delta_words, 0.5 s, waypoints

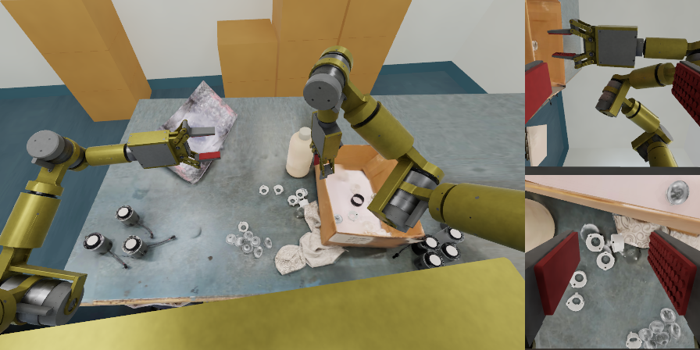R 185 572 427, 14 99 3, 22 0 -98, 49. L -113 434 402, 99 -1 14, -1 -100 1, 81. Base. Head -8 55. Camera 794, 1 82 57, 100 -1 0

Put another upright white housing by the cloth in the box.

R left 68 down 164 away 1 tipaway 0 open 1 L right 0 tipaway 0 open 1 E500499
